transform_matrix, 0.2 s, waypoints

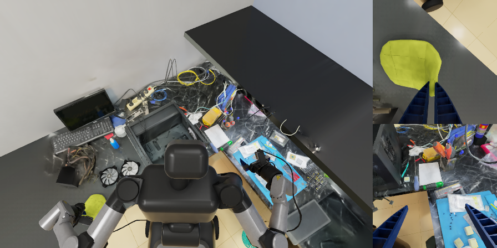R 240 -410 233, 74 31 -60, 40 -91 2, 102. L -70 573 78, 7 -1 -100, -95 29 -7, 9. Camera -186 -23 1382, 49 -1 -87, 0 -100 1
right matrix: 0.541 0.403 0.738 0.240 0.254 -0.915 0.314 -0.410 0.802 0.018 -0.597 0.233; gripper: 0.102
left matrix: -0.289 -0.955 0.068 -0.070 -0.957 0.289 -0.014 0.573 -0.007 -0.069 -0.998 0.078; gripper: 0.009

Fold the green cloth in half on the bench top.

left matrix: -0.314 -0.946 -0.073 -0.042 -0.949 0.313 0.028 0.563 -0.004 0.078 -0.997 0.104; gripper: 0.000
